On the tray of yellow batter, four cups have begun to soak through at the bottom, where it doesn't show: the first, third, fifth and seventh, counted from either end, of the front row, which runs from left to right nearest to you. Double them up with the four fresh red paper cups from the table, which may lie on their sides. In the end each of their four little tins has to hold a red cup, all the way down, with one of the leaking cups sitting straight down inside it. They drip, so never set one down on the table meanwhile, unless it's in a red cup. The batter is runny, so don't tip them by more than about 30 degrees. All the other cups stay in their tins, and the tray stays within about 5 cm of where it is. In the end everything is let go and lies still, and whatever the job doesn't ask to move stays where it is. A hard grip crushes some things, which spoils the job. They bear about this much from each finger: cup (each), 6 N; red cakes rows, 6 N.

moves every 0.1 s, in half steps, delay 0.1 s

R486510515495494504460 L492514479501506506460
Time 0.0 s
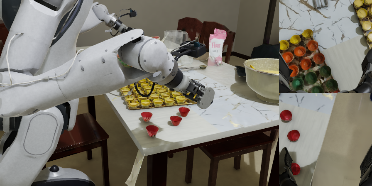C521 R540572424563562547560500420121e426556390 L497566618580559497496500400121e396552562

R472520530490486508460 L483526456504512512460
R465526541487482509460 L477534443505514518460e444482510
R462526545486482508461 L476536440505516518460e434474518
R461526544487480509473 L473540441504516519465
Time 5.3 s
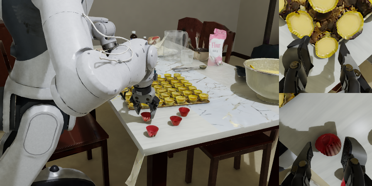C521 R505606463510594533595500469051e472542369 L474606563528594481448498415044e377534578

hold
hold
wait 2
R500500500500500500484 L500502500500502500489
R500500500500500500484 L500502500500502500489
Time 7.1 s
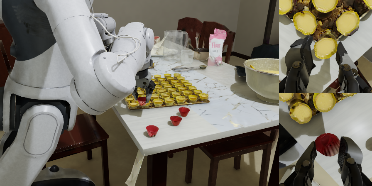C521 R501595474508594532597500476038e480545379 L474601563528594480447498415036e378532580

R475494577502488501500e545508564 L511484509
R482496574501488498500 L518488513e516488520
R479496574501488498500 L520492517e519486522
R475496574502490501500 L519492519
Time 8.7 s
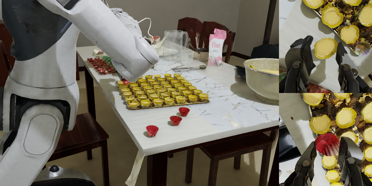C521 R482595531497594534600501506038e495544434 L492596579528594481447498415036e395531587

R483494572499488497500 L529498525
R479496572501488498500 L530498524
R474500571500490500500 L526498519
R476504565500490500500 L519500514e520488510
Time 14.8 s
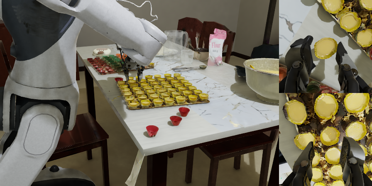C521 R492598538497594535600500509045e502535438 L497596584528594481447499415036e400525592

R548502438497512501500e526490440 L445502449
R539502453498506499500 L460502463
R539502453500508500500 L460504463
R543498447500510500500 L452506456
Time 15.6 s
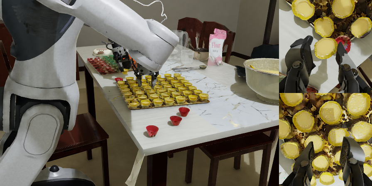C521 R507598518501594534600500497045e508533419 L480597569528594481447499415036e386516594

R548502438499512502500 L466512467
R535500456499508502500 L474508477
R536500454500508500500 L483510485
R540500447500510500500 L491512492
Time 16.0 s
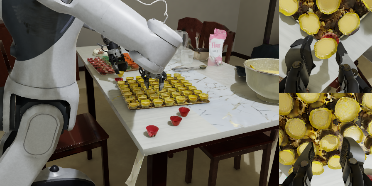C521 R514598508503594534600500491045e509532409 L475598564528594481447499415036e383514593

R549502436498512499500 L492514490
R534500453500508500500 L494512491
R533500455500508500500 L496512495
R540500447500510500500 L497514498
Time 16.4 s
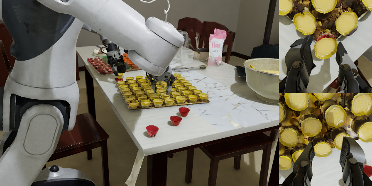C521 R522598498505594534599500485045e508530400 L474600563528594481447499415036e383515593

R548500438500512500500 L497516498
R534500453500508500500 L498512496
R534502453500508500500 L499510497
R536502450500508500500 L498510499
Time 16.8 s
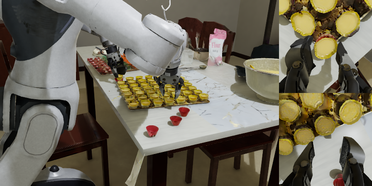C521 R529598489507594534598500479045e507528393 L474603563528594481447498415036e383516592

R540504447498510499500 L498508499
R534504457500508500500 L498506499
R521502471 L499506497
R519502474499506502500 L499506497
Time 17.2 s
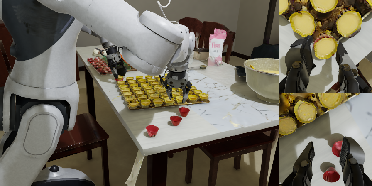C521 R536599480509594534597500475045e505526387 L474604563528594481447498415036e383517592

R517502477 L498504499
R518504478
R513502482498504499500e492506490 L498502499
R511502486e491506492 L498504499
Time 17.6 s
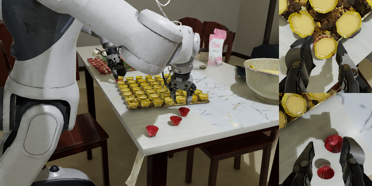C521 R539599477509594533596500472045e505525385 L474604563528594481447498415036e383517592

R507502488
R509502486500502500500
R509502486
R507502488500504500500 L500502500
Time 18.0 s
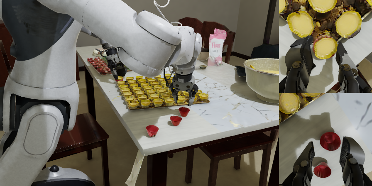C521 R540599475510594533596500471045e504526384 L474605563528594480447498415036e383517592

R506502490
R503500495
R502500497
hold
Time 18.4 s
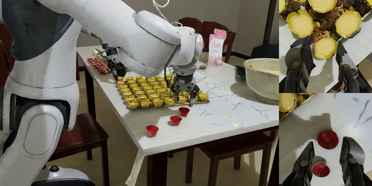C521 R541600473510594532595500470045e503525383 L474605563528594481447498415036e383517592

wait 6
L500500500502500501509
L500500500502500501509
L501500498500500500506
hold
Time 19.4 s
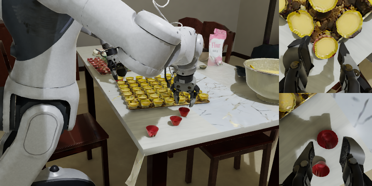C521 R541600473510594532595500470045e503525383 L474605563528594481447499415043e383517592

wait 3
L500486500
L500472500
L504470490501510498500
L506480480500518500500
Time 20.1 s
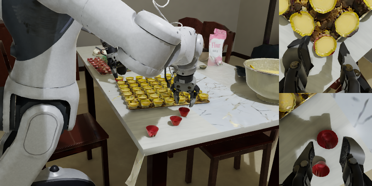C521 R541600473510594532595500470045e503525383 L474602562528594481446498416043e384516592

L511488464500528500500
L515494453501536498500
L516498449499538497500
L516500449498536499500
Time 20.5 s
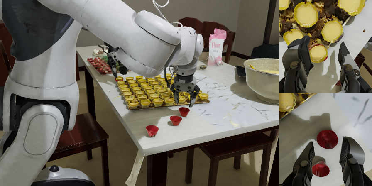C521 R541600473510594532595500470045e503525383 L476600554523594475429499430043e387520592

L515502453500536500500
L516502456500536500500
L513500472500520500500
L511500479500516500500
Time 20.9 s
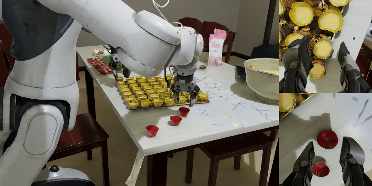C521 R541600473510594532595500470045e503525383 L478600545515594470413498450043e394527589

L508504476500520500500
L509504475501518498500
L504502482500514500500
L503502488500510500500e517492506
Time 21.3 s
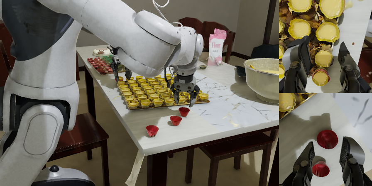C521 R541600473510594532595500470045e503525383 L480601540512594468408499462043e398530588

L505502492500508500500e518490509
L503502492502510501500
L505502489500510500500
L504504486500510500500
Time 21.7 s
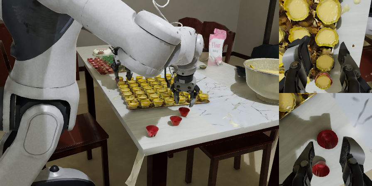C521 R541600473510594532595500470045e503525383 L480601537509594468405499468043e401530589

L503504492500506500500e516490508
L500502496e512486510
L500500504
hold
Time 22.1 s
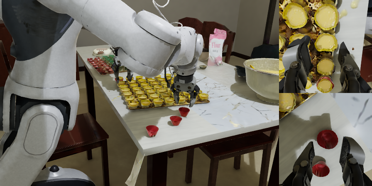C521 R541600473510594532595500470045e503525383 L481601535508594467404499472043e404529589

hold
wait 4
R498504499500500500506 L499504502
R497508501500500500506 L499508502
R497510501 L499510502
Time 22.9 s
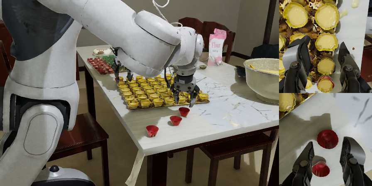C521 R541600473510594532595500470048e503526383 L481601536509594467404499472043e404529590

R497512501 L497510498e507490507
R496514502 L497510498e509486508
R496514502 L500510504
R495510504 L501508503
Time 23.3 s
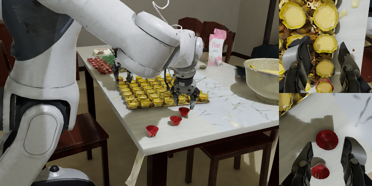C521 R541602473510594532595500469050e503526383 L480603536508594467404499472043e405528590

R497510505 L500506500
R497510505 L501508498
R498512503 L500510500e510490506
R498510503 L498508499e511486509
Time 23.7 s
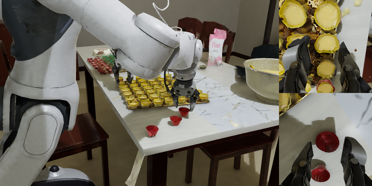C521 R541604473510594532595500469050e503527383 L481605536508594467404499472043e405528590

R496510502 L500506504
R495510504 L501508503
R495510504 L500506500
R498508503 L498506499
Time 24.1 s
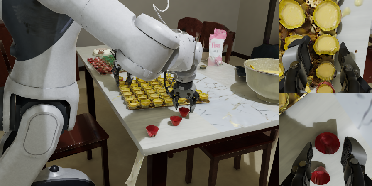C521 R541606473510594532595500469050e503527384 L481606536508594467404499472043e406526591

R498508503 L499506497e508490505
R498506503 L498506499e508490505
R495502504
R497500505
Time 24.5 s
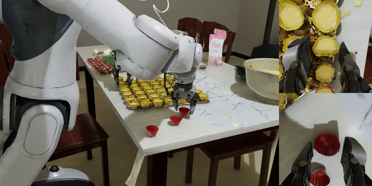C521 R541607473510594532595500469050e503528384 L480607536508594467404499472043e407525592

R497500505
R498500503
R499500502
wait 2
R499500502500500500485 L500500500500502500489
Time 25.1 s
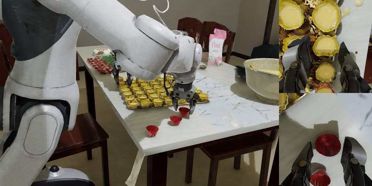C521 R541607473510594532595500469050e503528384 L480607536508594467404499472043e407525592

R499500502500500500485 L500500500500502500489
R500500500500500500490 L501500498500500500493
hold
hold
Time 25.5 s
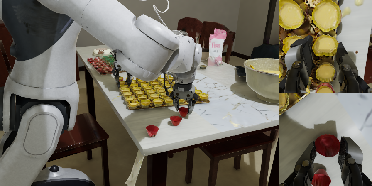C521 R541607473510594532595500470039e503528384 L481607536508594467404499472036e407525592

hold
R500500500500500500507
hold
R500486500 L500490500
R500472500 L500478500
R498454503 L502468504
R496446507501498498500 L505466508
R479454527501492498500 L507468516
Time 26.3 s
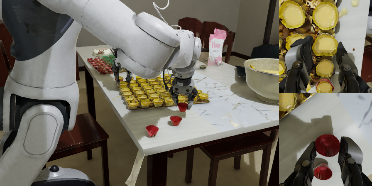C521 R539601474510594532595500470039e503526384 L480603536508594467404498472036e407523593

R465468541500488500500 L508470521
R469482537502490501500 L507480519e504476512
R465492537502490501500 L509486522e504476512
R455496545500488500500 L510488530
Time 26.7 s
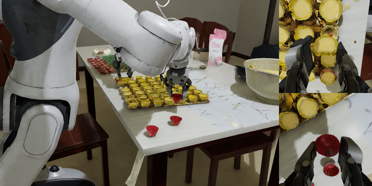C521 R534595480508594533597500476039e505526386 L482598539508594467404498473036e407519595

R446496556500486500500 L512490538
R464498539500490500500e502518527 L507492526
R464498539500490500500e502518527 L510496532
R454500547502488501500 L514498542
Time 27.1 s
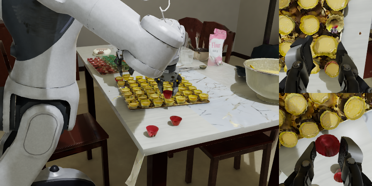C521 R526595489506594533599500484039e506529392 L483596545508594467404498473036e407517596

R443498556502484501500 L518498554
R460500537499490502500 L513496536e505478508
R462498538500490500500 L513498536e506478509
R457500546500488500500 L513500546
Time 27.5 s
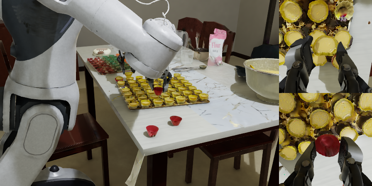C521 R517595497502594534600500492039e507531399 L486596552508594467404498473036e407514597

R447500554500486500500 L515500555
R465500537500490500500 L513498536
R464500539500490500500 L513498536
R458500544500488500500e508494548 L515498545e514474509
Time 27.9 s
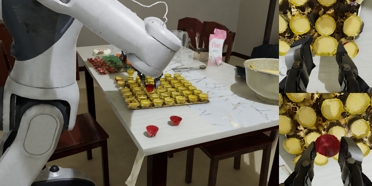C521 R509595506500594534600500500039e507533407 L488596561508594467404498473036e409512598

R446498556500486500500e510494556 L517500551e523456512
R468498536500490500500 L511500540
R465498537500490500500 L509498539
R458500544500488500500 L511498540
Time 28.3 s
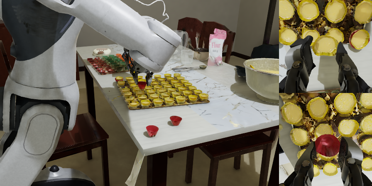C521 R501595515497594534600500508039e508533416 L491596568508594467404499473036e412507599

R444498555500484500500 L513500551
R465500537500490500500 L508500536
R465502537500490500500 L507498526
R462506542500490500500e499488551 L508498524
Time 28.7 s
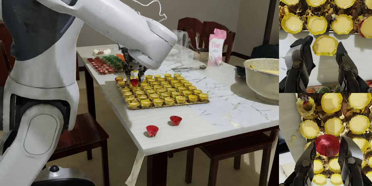C521 R492595523494594534599500516039e507533425 L493596575508594467404499472036e416501600

R455504545500488500500e498486553 L509500527
R469504535498490499500 L505500522
R479502522 L503500514
R482504517500496500500 L500500507
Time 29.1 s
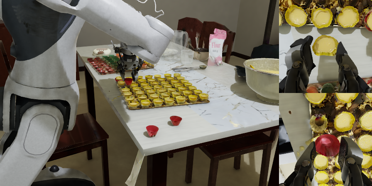C521 R485596531492594533597500523039e506532434 L494596579508594467404499472036e418498600

R483508515500496500500 L499500502
R483508515500496500500 Le509482501
R486506515 Le512478500
R488504511500496500500e502490515
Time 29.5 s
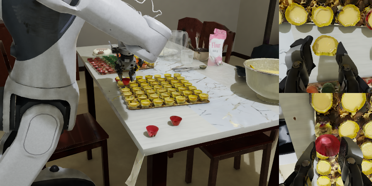C521 R483597534491594533597500525039e505532437 L494596580508594467404499472036e419497600

R490504508e504488512
R497504508
R495504508500498500500 Le513478499
R492504509 Le514474500
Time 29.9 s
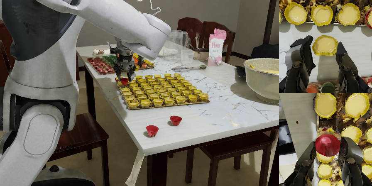C521 R481598535491594533596500527039e505531439 L494596580508594467404499472036e420496600

R493502507
R495502504
hold
hold
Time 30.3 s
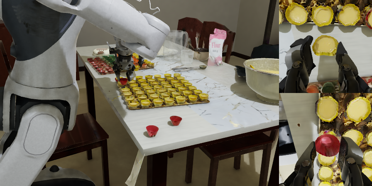C521 R480598537490594533596500528039e504531441 L494596580508594467404499473036e421493600

hold
hold
hold
hold
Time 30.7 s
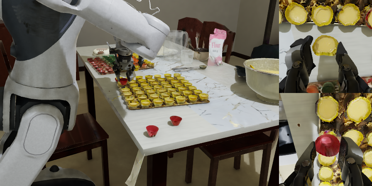C521 R480598537490594533596500528039e504531441 L494596580508594467404499472036e421493600

hold
R498504499
R498508499
R499510497
R499510497
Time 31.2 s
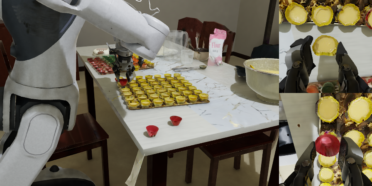C521 R479599537490594533596500528039e504532441 L494596580508594467404499472036e421493600

R501512498
R501512498
R501508498
R498508499
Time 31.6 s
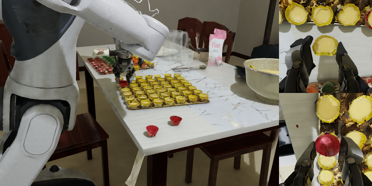C521 R480601536491594533596500528039e504532441 L494596580508594467404499472036e421493600

R500510500
R498512499
R500508500
R498508499
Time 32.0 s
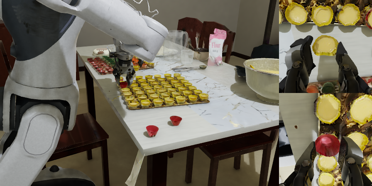C521 R480603536491594533596500528039e503533441 L494596580508594467404499472036e421493600

R500510500
R498510499
R500508500
R500506500
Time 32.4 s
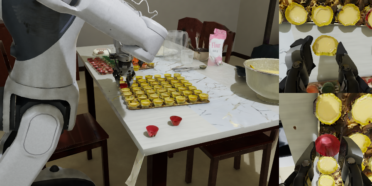C521 R480605536491594533596500528039e503533441 L494596580508594467404499472036e421493600

hold
hold
hold
hold
R498500499500498500514
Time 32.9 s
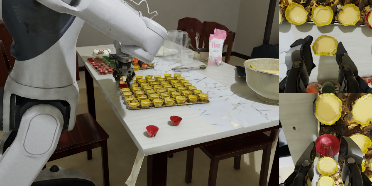C521 R480605536490594533596500528039e503534441 L494596580508594467404499472036e421493600

R498500499500498500506
hold
hold
hold
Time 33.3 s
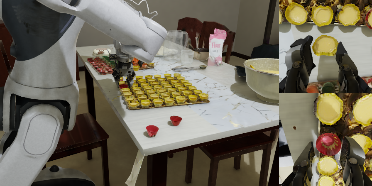C521 R479605536490594533596500528046e503534441 L494596580508594467404499472036e421493600

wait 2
R500484500
R502468501
R513466487500504500500
R523472472500508500500
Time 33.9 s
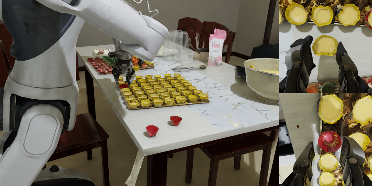C521 R479602536490594533596500529045e504533440 L494596580508594467404499472036e422492600

R535484451500512500500 Le513480499
R542490441500512500500 Le515476498
R532496456500508500500 L500498504
R532498456500510500500 L495500482
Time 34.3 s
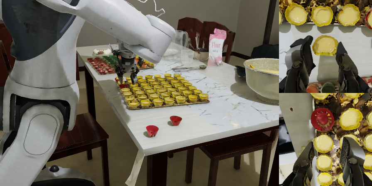C521 R485599527492594533597500522045e507532430 L495596580508594467404499473036e423490600

R536498447500512500500 L487502464
R538500446500512500500 L485500460
R537500448500512500500 L483500452
R538500443500514500500 L479500440e500478500
